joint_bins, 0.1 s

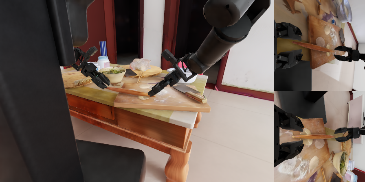R joints 35 -57 -2 -97 -13 -16 55, 234 -290 63, 13 74 -66, 98 -18 0, 35. L joints 0 31 -36 -115 -12 30 -55, 282 -19 63, 3 -74 -67, -100 -4 0, 35. Camera -467 -354 363, 90 18 -39, 20 -98 0

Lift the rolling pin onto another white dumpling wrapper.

129 127 128 123 130 135 126 111 125 127 125 128 125 132 126 113
